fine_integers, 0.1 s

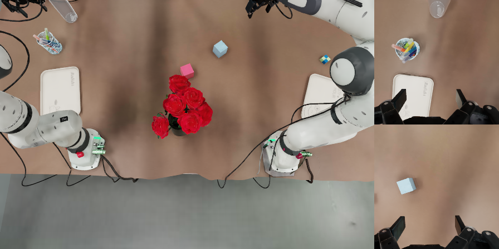R 574 -342 295, 2 1 -100, 36 -93 0, 88. L 544 679 323, -2 -7 -100, 32 -95 6, 89. Camera -158 -11 1122, 23 0 -97, 1 -100 0
57415,-34219,29540,-30818,-5778,-271,8828,54436,67850,32269,30327,4920,-461,8880

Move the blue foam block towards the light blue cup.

57210,-32257,26622,-30739,-6883,-347,8827,54170,70166,29378,29862,5497,-246,8880
